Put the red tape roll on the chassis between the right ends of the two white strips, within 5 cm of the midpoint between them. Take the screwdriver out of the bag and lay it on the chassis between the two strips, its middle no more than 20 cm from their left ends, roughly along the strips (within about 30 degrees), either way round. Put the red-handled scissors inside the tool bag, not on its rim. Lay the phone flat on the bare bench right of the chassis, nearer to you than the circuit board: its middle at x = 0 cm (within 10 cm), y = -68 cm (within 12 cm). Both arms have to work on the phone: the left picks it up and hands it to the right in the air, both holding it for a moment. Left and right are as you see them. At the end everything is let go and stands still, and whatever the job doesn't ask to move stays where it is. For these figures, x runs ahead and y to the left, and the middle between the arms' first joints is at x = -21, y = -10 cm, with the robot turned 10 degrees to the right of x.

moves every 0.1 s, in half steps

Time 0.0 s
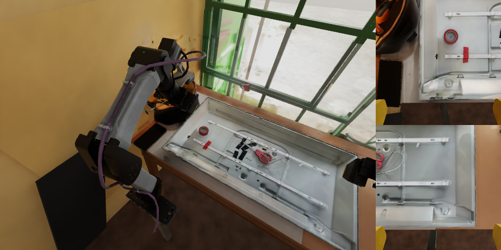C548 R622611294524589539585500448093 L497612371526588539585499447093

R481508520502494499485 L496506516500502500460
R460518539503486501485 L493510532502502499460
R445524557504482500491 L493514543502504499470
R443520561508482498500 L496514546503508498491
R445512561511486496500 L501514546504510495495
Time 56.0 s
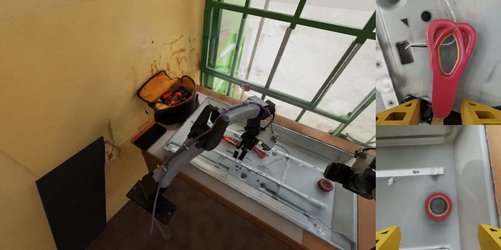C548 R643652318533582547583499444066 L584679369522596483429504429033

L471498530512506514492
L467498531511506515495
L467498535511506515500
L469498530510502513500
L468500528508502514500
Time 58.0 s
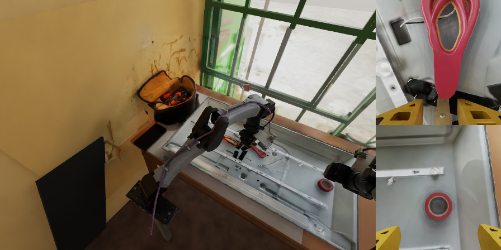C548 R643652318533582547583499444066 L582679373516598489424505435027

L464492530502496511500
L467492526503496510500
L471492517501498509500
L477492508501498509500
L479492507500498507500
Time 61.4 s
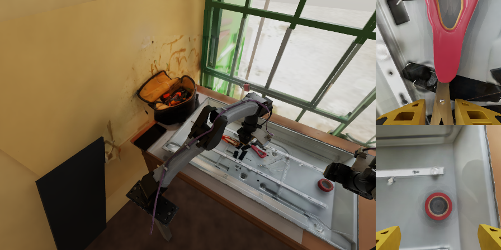C548 R643652318533582547583499444066 L579679376514599490424504435022

L487508505500496507500
L488508507500496507500
L488508507500496507500
L487508505500496507500
L487508505501496506500
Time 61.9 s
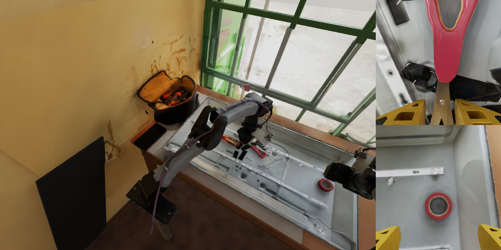C548 R643652318533582547583499444066 L579679376514599490424504435022

L487508505501496506500
L488508507501496506500
L481504515500496507500
L474500524501496506500
L471496526501496506500
L468494532501496506500
L470494531501496506500
L473494525501496506500
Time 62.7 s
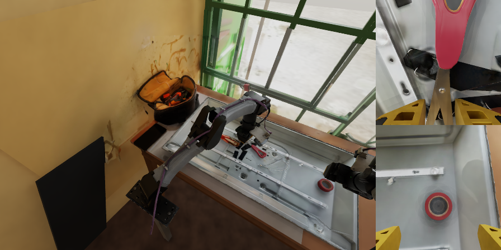C548 R643652318533582547583499444066 L578679379513599491424504435022

L479494512501498506500
L483494507499498505500
L482494505499498505500
L486496503499498505500
L490500499
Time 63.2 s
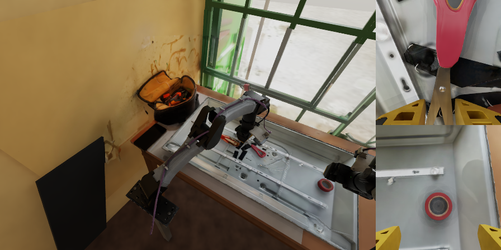C548 R643652318533582547583499444066 L577679379513599491424504435022

L494502497
L496506493
L496508493500498504500
L496510493500496504500
L497510495500496504500
L497510495499498505500
L496510493499498505493
L497510495499498505493
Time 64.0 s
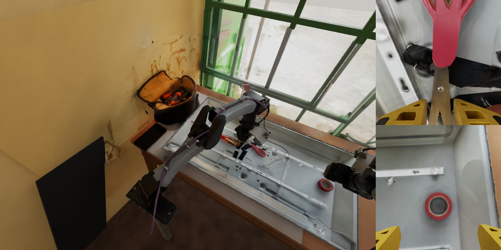C548 R643652318533582547583499444066 L577680379513599490424504435018

L497510495500496504488
L498508497500496504490
L499508498500496504492
L499508498500496504492
L499508498500496504495
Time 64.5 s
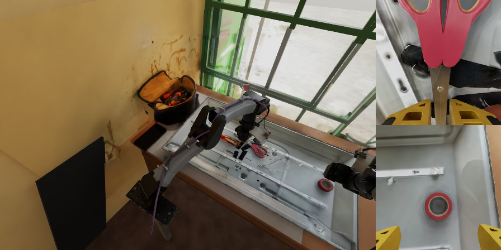C548 R643652318533582547583499444066 L577680379513599490424503435012

L499508498
L499508498
L499508498
L499508498
L499508498
L499508498
L499508498
L499508498
L499508498
L499502498
L499496498
L500482500501496502490
L500470500
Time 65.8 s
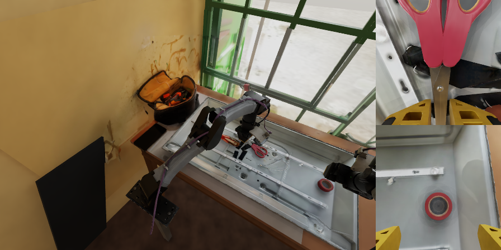C548 R643652318533582547583499444066 L577680379512599490424503435012

L497454499505496497490
L496438498508496493490
L493432495507496492490
L497428499508496491490
L505428504509496488490
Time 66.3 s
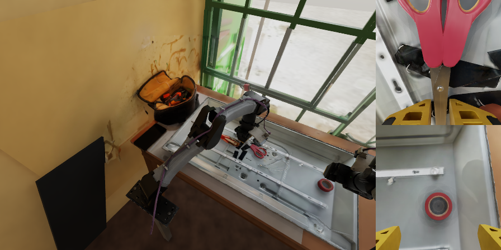C548 R643652318533582547583499444066 L576680378511599490424502435012

L507428505511496487490
L507428505511496487490
L508428507509496488490
L508428507509496488490
L508428507509496488490
L508428507509496488490
L508428507509496488490
L508428507509496488490
L508428507509496488490
L508428507509496488490
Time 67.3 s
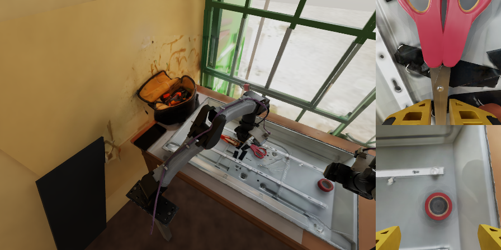C548 R643652318533582547583499444066 L576679378512599490424502435012

L508430507509496488490
L507436505508496491490
L503454501506498494490
L499480498
L494494494
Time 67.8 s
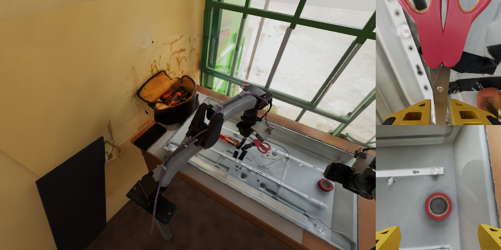C548 R643652318533582547583499444066 L578671380517598495425510434012

L494496494
L495496496
L495496496
L495496496
L495496496
L495496496
L495496496
L495496496
L495496496
L482472505501490497490
L470446512500482493490
L450418529503468489490
L441398546506458483490
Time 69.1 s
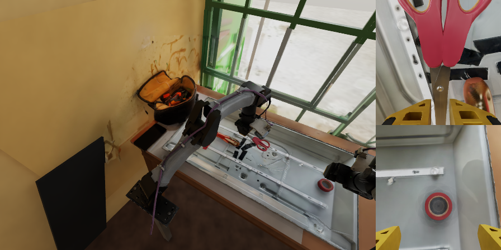C548 R643652318533582547583499444066 L575666379517598496428509431012

L431412556506450483490
L429434557503448485490
L452470541501460490490
L456486539498460492490
L450490542498458492490
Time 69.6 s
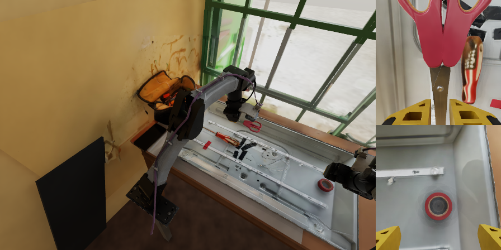C548 R643652318533582547583499444066 L560651388524597504453515413012

L460490535499466494490
L450476542502462492490
L445470548504456491490
L455478538502464492490
L447476544503460494490
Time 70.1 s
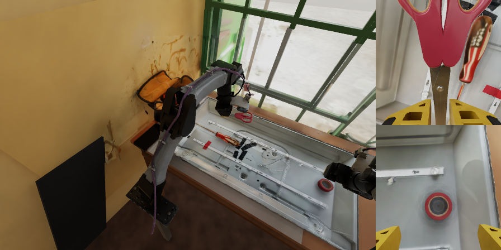C548 R643652318533582547583499444066 L549647394525597509475515404012

L444478546502458492490
L455486538501464495490
L445482541501460495490
L441478546501456495490
L454482536501466495490
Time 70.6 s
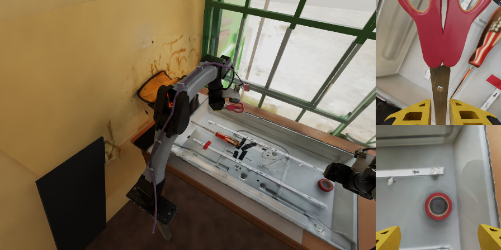C548 R643652318533582547583499444066 L540644401524596514497515401012

L442476540501462495490
L436468541501458495490
L449470532501464495490
L441466538503460494490
L435466540503458494490
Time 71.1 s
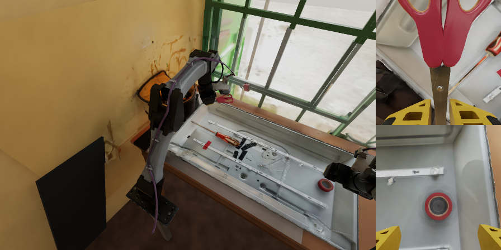C548 R643652318533582547583499444066 L529641408522596518520514403012

L445470534504464495490
L436472541506462494490
L431476544506462494490
L438478540506466494490
L428478548508462493490
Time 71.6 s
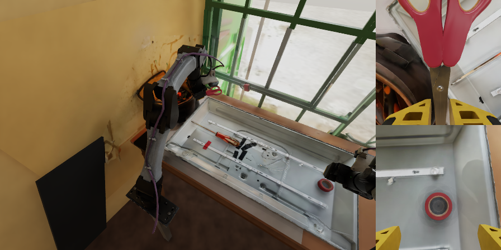C548 R643652318533582547583499444066 L517638414520595523541513410012

L428484551509462495490
L430486551509464495490
L427488558510462494490
L426492563510462494490
L427500565509462495490
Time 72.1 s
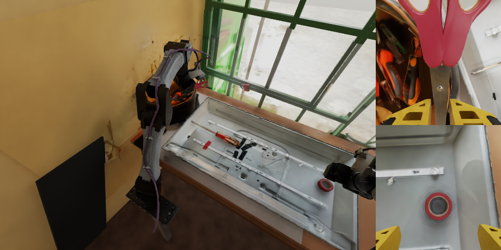C548 R643652318533582547583499444066 L502635421516594529561514422012

L425514571507462496490
L425534571502462496490
L429554569496464498490
L439580563490470499490
L451594556487474501490
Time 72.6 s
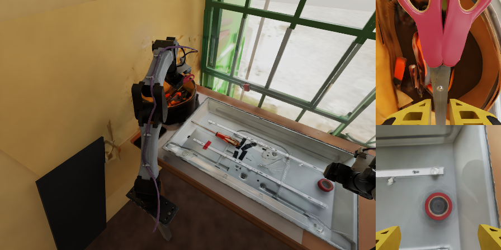C548 R643652318533582547583499444066 L489637430512594533576513436012

L466592540485482502490
L479594533483488503490
L485588527485492502490
L489582520486494503490
L488574516486494503490
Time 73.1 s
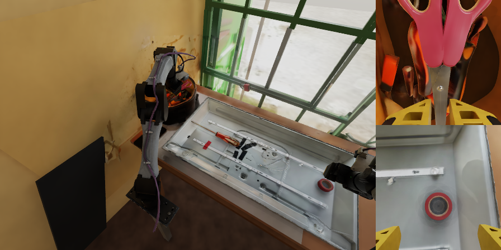C548 R643652318533582547583499444066 L487649432510596525579508439012

L487570514486494503490
L489576513483496503490
L489582509481496504490
L488586503480496505490
L487588498477496504490
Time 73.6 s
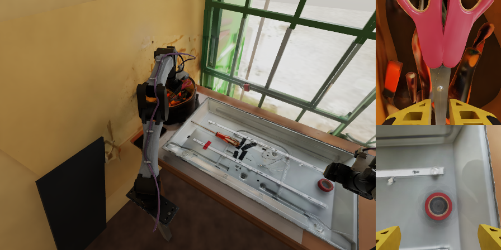C548 R643652318533582547583499444066 L487650435510596526579508439012

L487592498475496505490
L489596497475496505490
L489600493472496504490
L490594490472498504490
L489592488475498505490
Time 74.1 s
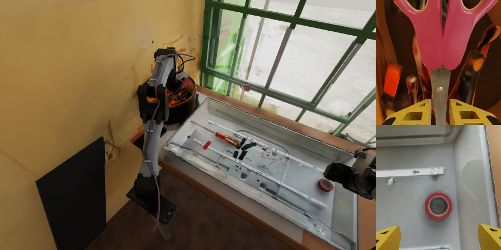C548 R643652318533582547583499444066 L486652436510597524579507440012

L489588488475498505490
L489578488480498505490
L489560497486498503490
L491552501488498503490
L489548502490498503490
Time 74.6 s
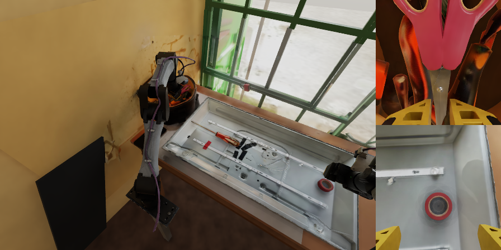C548 R643652318533582547583499444066 L486657434509598518579504439012

L490548503490498503490
L490546503490498503490
L490546503490498503490
L491546505490498503490
L491546505492498502490
L491544505492498502490
L491544505492498502490
L492544502492498502490
L491544505492498502490
L493544504492498502490
L492544502492498502490
L492544502492498502490
L490544503492498502490
L490544503492498502490
L492544502492498502490
L492544502492498502490
L492544502492498502490
L492544502492498502490
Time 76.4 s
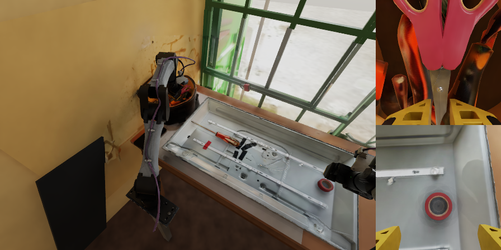C548 R643652318533582547583499444066 L486658434508598517579504439012

L490548503492494502490
L490546506492488502490
L487542510496482500490
L487538514498476501490
L486532515500478500490
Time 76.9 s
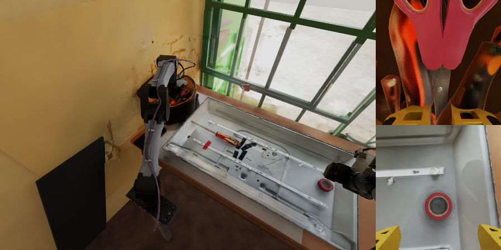C548 R643652318533582547583499444066 L485662433507599514583502445012

L486528515500478500490
L486528512500484500490
L488528511500488500490
L493520508498492501490
L495510507
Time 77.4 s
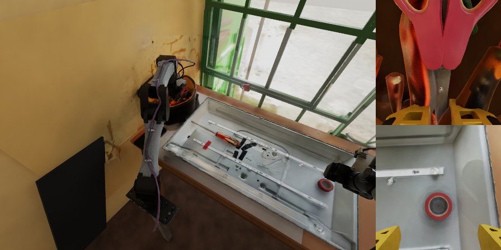C548 R643652318533582547583499444066 L485662433506599515587502450012

L497510506
L497512506
L497512502
L495512503
L495512503
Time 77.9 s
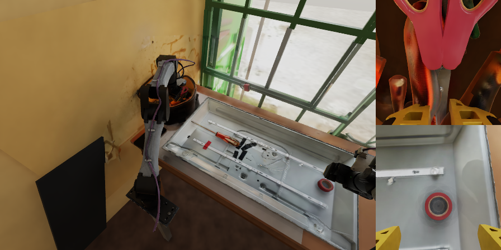C548 R643652318533582547583499444066 L485661434506598516587502451012

L495512503
L497512502
L497512502
L497512502
L497512502
L497512502
L497512502
L497512502
L497512502
L497512502
L497512502
L497512502
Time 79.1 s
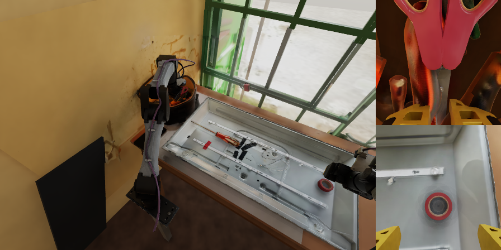C548 R643652318533582547583499444066 L485662434506599516587502451012

L497512502
L497512502
L497510502
L497510502
L497510502
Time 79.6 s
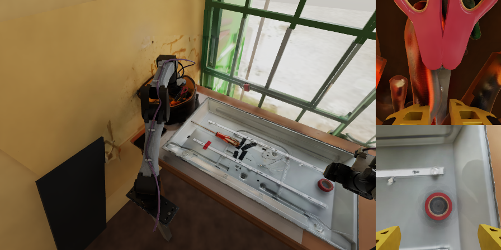C548 R643652318533582547583499444066 L485662434506599516588502452012

L497510502
L497510502
L497510502
L498482501504500500525
L498452501511500498525
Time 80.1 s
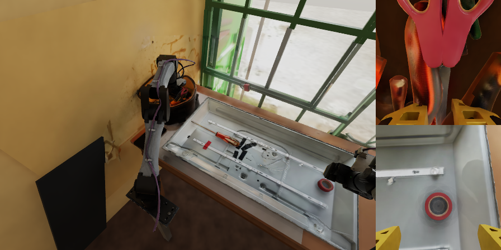C548 R643652318533582547583499444066 L485662434506599515588502452025

L497408495522500499519
L494364490531502498500
L477336460541504499540
L478352466538504499540
L467362447540506502539
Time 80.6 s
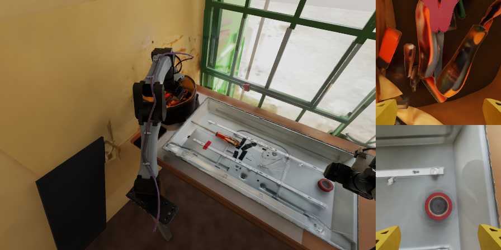C548 R643652318533582547583499444066 L483649428506597522588505452074

L463400456539508503519
L457442437529510506510
L455452438530512508500
L469452467529510506500
L469450467531512505500
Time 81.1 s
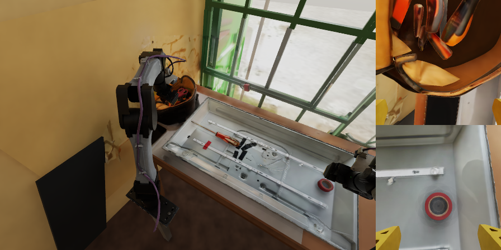C548 R643652318533582547583499444066 L475642415504595530587511452092

L468456461532512507500
L459466436527512507500
L470458455526512506500
L473454460531514505500
L470462455529514506500
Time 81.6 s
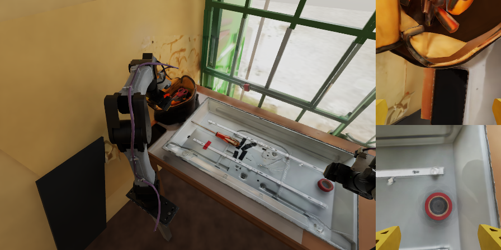C548 R643652318533582547583499444066 L467641404502593537585518451092

L464474433525514507500
L476466454524514505500
L480466456527516503500
L479472452527518503500
L473482433525516504500
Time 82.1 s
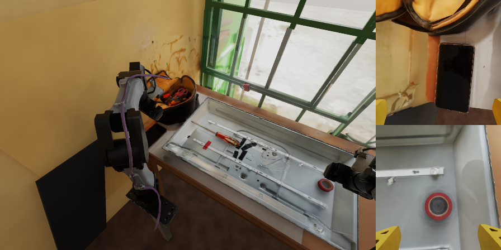C548 R643652318533582547583499444066 L459641392499591541584523450092

L483474454524516505500
L488480459525518504500
L485496458525520504500
L479512443524518505500
L482524453525518507500
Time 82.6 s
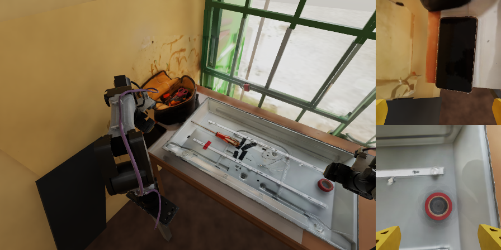C548 R643652318533582547583499444066 L451645378498589545582527450092

L492534470527520507500
L497538483526520506500
L502546499526518506500
L504546516529518506500
L507542524526516506500
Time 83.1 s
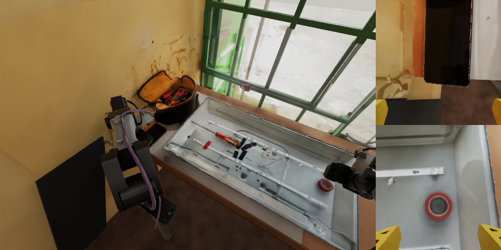C548 R643652318533582547583499444066 L450660371500588547580528447092

L504540528525514504500
L500534532524512502500
L500538528521510500500
L502522524519510501500
L502512524517510497500
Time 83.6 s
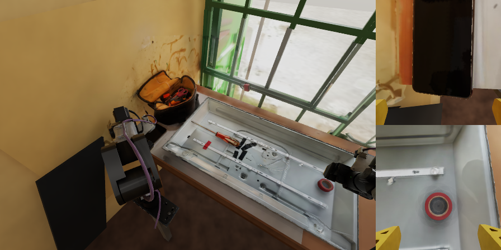C548 R643652318533582547583499444066 L449670371501588548580529447092

L503508526516510496500
L503514521512508493500
L505512518512510493500
L506508515512510493500
L508506514510510494500
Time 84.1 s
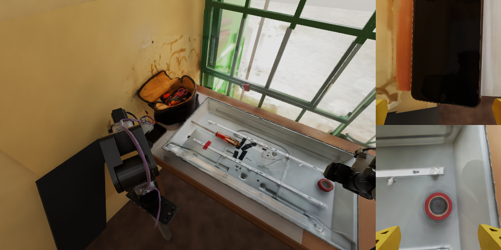C548 R643652318533582547583499444066 L448674374504588548581525447092

L510508513510510494500
L510506513510510494500
L510504513510510494500
L509498511511510496500
L510492510512510497500
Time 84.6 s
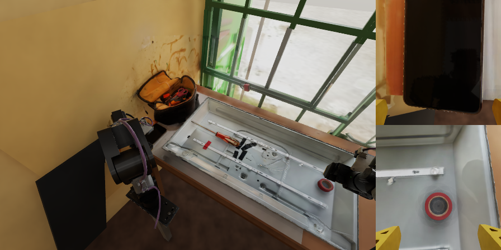C548 R643652318533582547583499444066 L447678374508589546582521446092

L509486511513508499500
L510486513513508499500
L510486513513508499500
L510486513513508499500
L510486513513508499500
L510486513513508499500
L509488508513508499500
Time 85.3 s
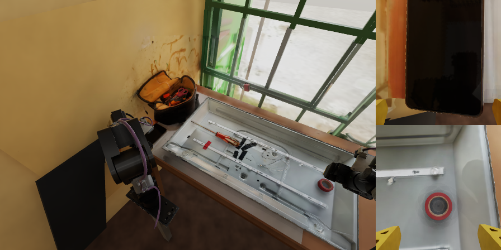C548 R643652318533582547583499444066 L448677375509587548581521446092

L507490505510506501500
L505492501507504500500
L501492502
L503492501
L502492499
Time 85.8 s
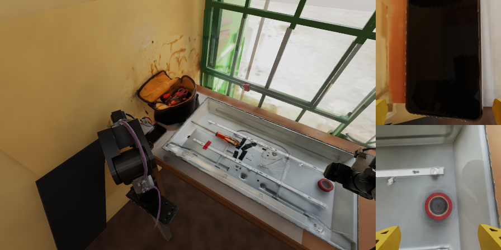C548 R643652318533582547583499444066 L449677375510586550580522444092

L501494497
L501494497
L501494497
L499494498
L499494498
L500494500
L502496499
L502496499
L502496499
L502496499
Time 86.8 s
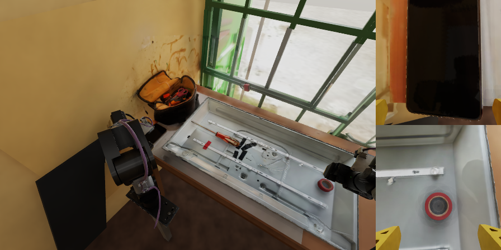C548 R643652318533582547583499444066 L449677375510586550580523445092

L502496499
hold
hold
hold
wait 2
L502506496
